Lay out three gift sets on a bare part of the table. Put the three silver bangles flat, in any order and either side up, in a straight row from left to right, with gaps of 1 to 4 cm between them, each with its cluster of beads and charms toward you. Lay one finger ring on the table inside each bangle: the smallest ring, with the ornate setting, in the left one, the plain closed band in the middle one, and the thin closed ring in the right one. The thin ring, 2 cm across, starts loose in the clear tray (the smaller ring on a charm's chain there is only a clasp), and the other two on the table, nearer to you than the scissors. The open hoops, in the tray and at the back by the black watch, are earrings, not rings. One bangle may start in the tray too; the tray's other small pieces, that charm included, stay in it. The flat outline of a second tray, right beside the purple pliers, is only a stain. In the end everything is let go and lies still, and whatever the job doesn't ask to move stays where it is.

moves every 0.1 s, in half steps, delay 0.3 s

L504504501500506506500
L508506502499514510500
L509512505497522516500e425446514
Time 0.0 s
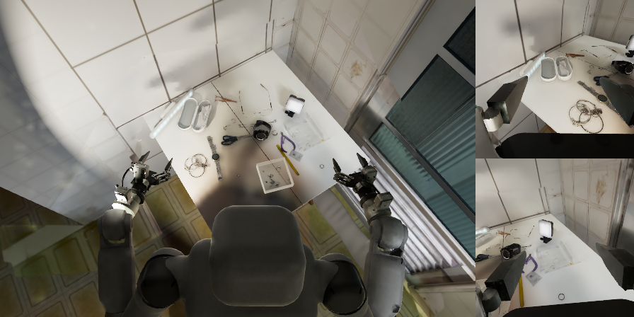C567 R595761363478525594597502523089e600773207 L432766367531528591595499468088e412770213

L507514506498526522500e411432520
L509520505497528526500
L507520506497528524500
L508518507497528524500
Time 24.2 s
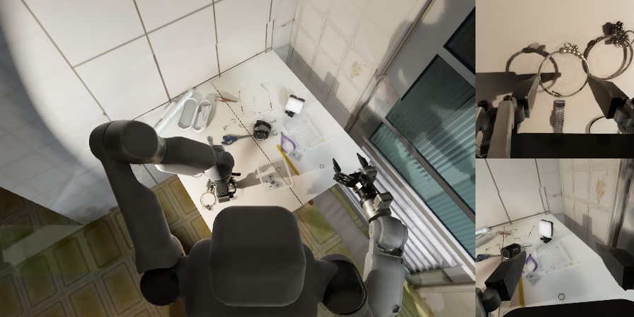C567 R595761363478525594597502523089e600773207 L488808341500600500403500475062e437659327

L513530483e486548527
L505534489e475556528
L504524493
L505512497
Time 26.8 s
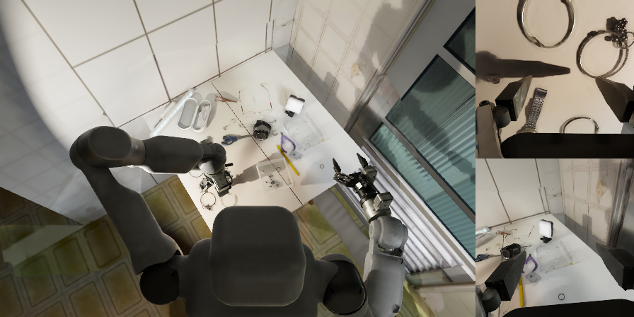C567 R595761363478525594597502523089e600773207 L477809350501600499413500450080e416672326

L450498550500476500500
L456498543500478500500
L463498535500482500500
L469500528500486500500
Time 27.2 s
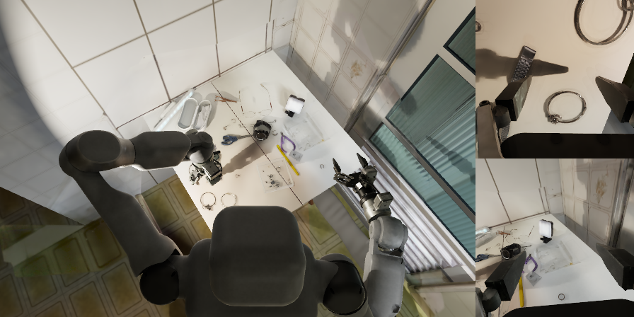C567 R595761363478525594597502523089e600773207 L467809360501600499423500437080e411673323

L477500522500488500500
L480500517500490500500
L486500511500492500500
L490506507
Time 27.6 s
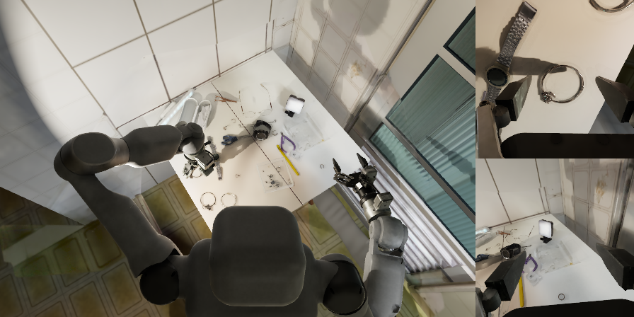C567 R595761363478525594597502523089e600773207 L461808366501600499430500429080e408674322

L492512506
L492516506
L492514506500498500500
L492514506e493514502
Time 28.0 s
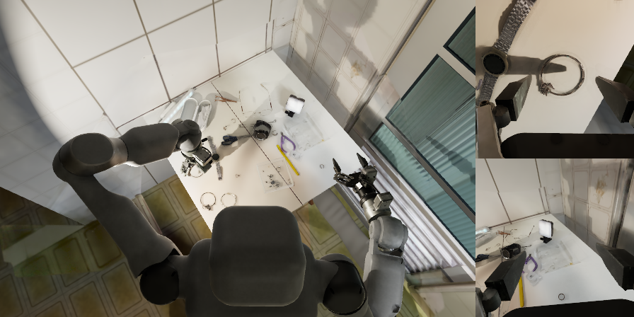C567 R595761363478525594597502523089e600773207 L459809368501600499432500427080e408675322

L494510505500496500500
L498506501
hold
hold
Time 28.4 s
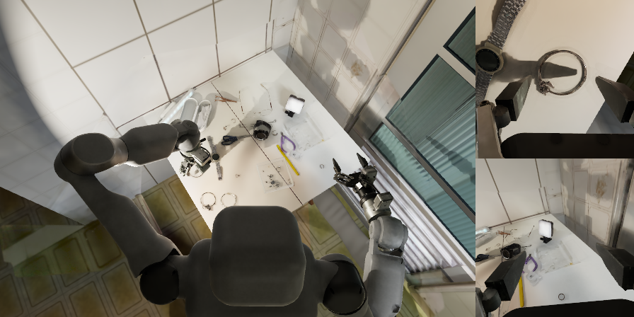C567 R595761363478525594597502523089e600773207 L458812369501600499433500426080e407677323

hold
L499506502
L501512502
L502510501
L502510501
L501510502
